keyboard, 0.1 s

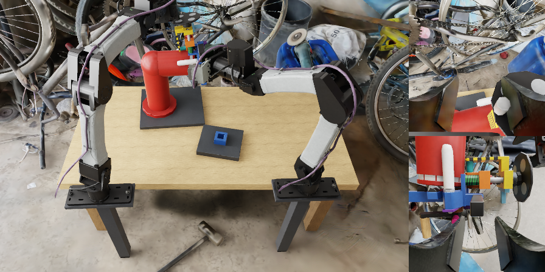R 14 670 955, -69 16 71, -9 -99 14, 43. L -125 602 1101, 20 26 95, 97 -19 -16, 61. Camera 1402, 0 75 66, 100 0 0

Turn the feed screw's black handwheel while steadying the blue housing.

R> a4 f1 w4 x1 L> x1
